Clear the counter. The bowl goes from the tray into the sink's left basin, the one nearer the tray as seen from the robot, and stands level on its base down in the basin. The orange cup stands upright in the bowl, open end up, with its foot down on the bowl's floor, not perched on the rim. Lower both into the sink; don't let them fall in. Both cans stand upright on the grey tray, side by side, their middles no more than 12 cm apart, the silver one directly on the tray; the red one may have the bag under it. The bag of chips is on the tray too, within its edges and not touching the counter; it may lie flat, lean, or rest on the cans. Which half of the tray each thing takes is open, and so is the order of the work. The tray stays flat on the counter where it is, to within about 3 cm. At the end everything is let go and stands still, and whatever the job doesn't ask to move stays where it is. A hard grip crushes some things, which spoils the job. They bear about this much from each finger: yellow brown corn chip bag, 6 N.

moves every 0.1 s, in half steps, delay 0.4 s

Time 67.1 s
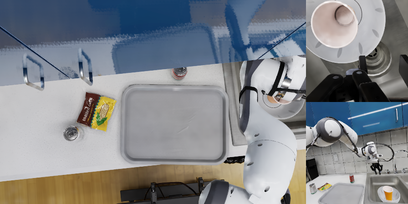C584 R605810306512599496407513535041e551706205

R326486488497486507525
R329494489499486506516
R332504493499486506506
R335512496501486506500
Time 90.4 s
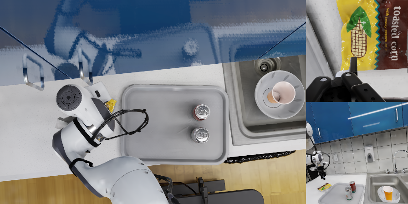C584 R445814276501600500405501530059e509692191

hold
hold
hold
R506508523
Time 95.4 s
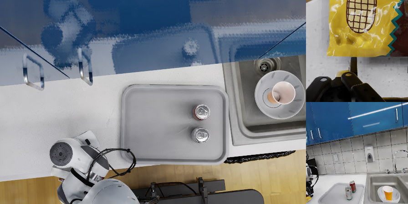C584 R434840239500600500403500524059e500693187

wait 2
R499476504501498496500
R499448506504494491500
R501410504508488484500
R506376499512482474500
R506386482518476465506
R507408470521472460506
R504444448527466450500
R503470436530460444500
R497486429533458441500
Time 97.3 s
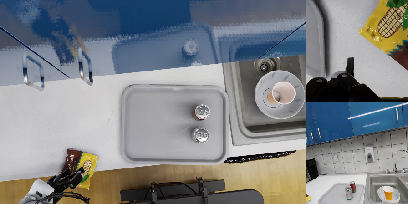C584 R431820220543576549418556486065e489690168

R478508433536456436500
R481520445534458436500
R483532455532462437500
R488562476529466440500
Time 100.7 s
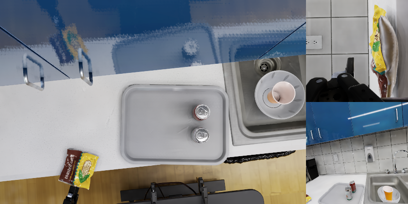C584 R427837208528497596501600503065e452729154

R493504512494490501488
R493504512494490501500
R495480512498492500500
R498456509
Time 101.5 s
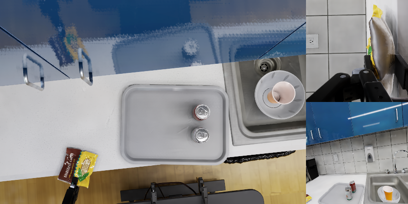C584 R427837214526498597501600502030e453728156

R501440498509500494500
R503458495507500494500
R503474495507500496500
R503480495505500497500
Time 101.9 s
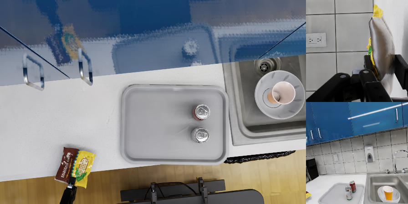C584 R427829214525497597500600503030e456722156

R503482495505500497500
R501482496505500497500
R501484496505500497500
R499488496
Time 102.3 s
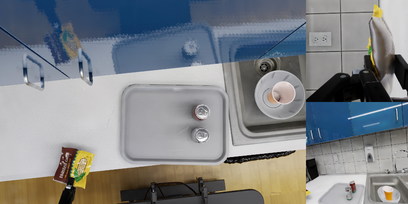C584 R427825215525496597500600504030e458719155

R500494498
hold
hold
hold
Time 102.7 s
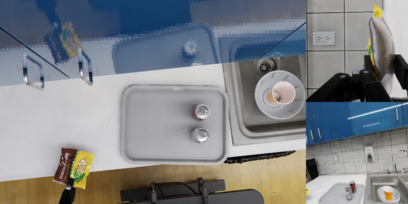C584 R427823214524494597501600506030e458718155

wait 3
R524498513500504500500
R545494526500508500500
R582486550498512500500
R610482566499516502500
R630482580497518505500
R641486584494518508500
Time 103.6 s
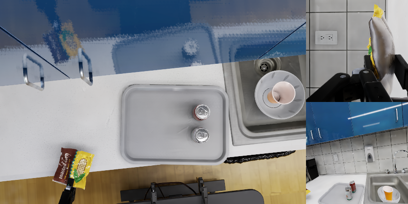C584 R428822215524492597503600507030e458718155

R643494583490518511500
R643498581487518513500
R638504580485516516500
R634508581485516516500
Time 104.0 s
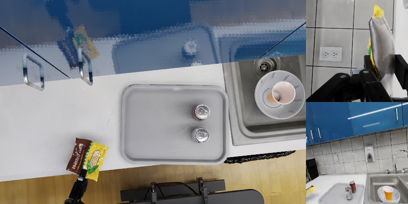C584 R442818224532489594507599510030e461714159

R631512584484514518500
R629514584484514518500
R629520584486514518500
R629524583485516516500
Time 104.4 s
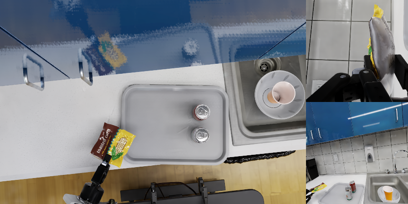C584 R464817237543493590506600505030e467708166

R607536569471510525500
R585548556457506535500
R561550541449500543500
R546544530443498544500
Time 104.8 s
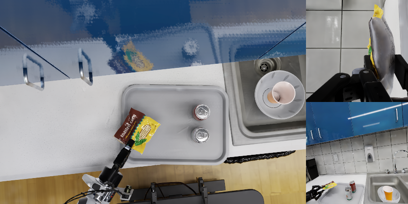C584 R484817250553500585502600499030e476702174

R533532519452496538500
R523524511460496530500
R511514504474496519500
R502510500484494512500
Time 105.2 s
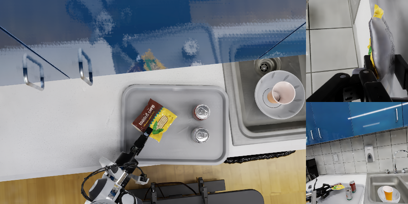C584 R498825259556524580487597480030e487696179

R495508497491494506500
R496508499495494505500
R496508501497496503500
R497506503497496503500
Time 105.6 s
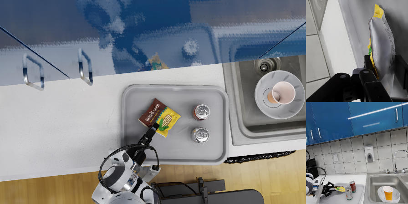C584 R502828261552545573474589463030e499689179

R499504502
hold
hold
hold
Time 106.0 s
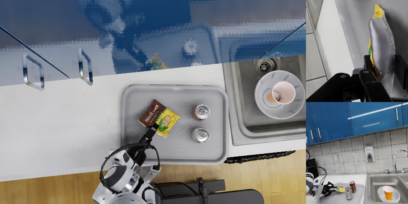C584 R502829261550547573474588461030e500689179

hold
hold
hold
hold
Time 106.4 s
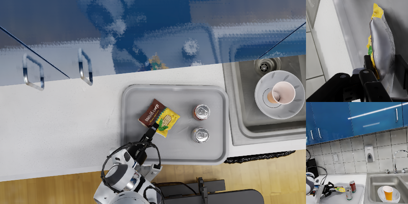C584 R502829261549549572473587460030e500689179

hold
hold
hold
R500500500500500500525
R500498498500500500525
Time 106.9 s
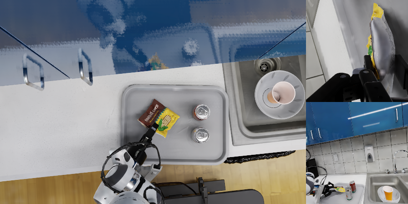C584 R501829261549549572473587459030e501688179

R496506493491500506522
R490512486480500513513
R486514477474500519500
R482510469472502519500
R477494454480502513500
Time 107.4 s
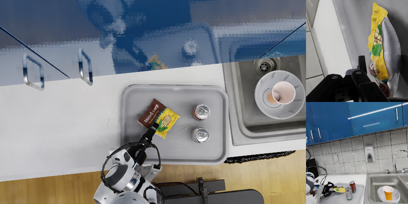C584 R501829261548549572473587459047e501688179

R467482440487504507500
R461466431493504504500
R459452430
R470420441498502500532
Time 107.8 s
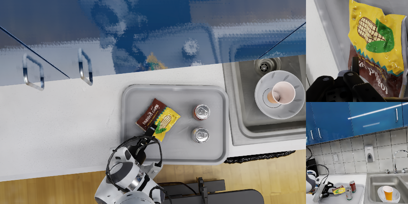C584 R499832258543561567467580449056e505686177

R481392453501504498532
R494390465503504497529
R499400469503504497519
R506436474501504498510
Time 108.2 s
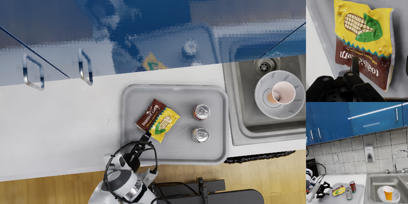C584 R492828250541565564464576445057e509683171

R508466480
R508488484
R507498486499506496500
R504502489499506496500
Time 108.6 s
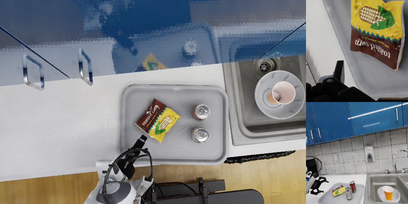C584 R489813247541565564464576446087e518678159

R504500491499506496500
R501500494
hold
hold
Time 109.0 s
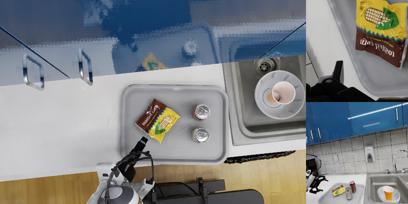C584 R490810245541565565464576446087e522677155

hold
R499502504
R499502504
R499502504
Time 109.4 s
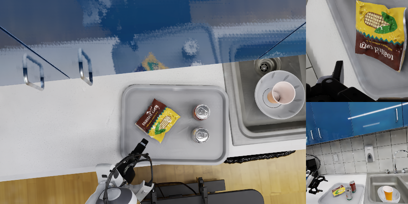C584 R491810244543564564464577447087e522677155

R499502504
R499502502
R499502502
R498504500
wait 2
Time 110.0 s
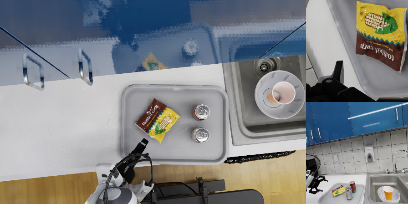C584 R491810244543564564464577447087e522677155

hold
hold
hold
hold
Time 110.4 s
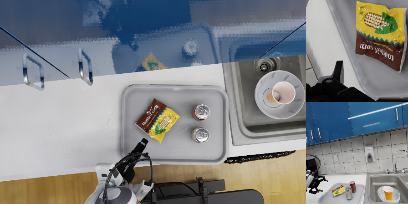C584 R491810244543564563464577447087e521677155

hold
hold
hold
hold
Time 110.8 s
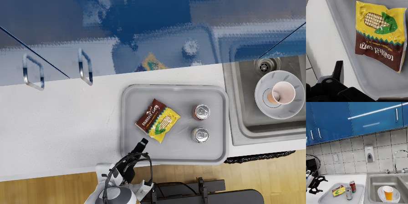C584 R491810244543564563464577447087e521677155

hold
hold
hold
hold
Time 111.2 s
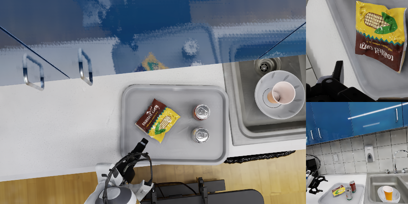C584 R491810244543564563464577447087e521677155

hold
hold
hold
hold
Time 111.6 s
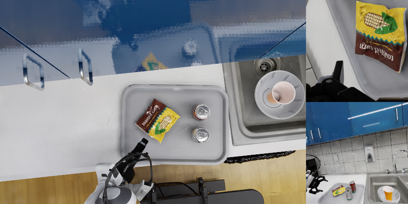C584 R491810244543564563464577447087e521677155

done
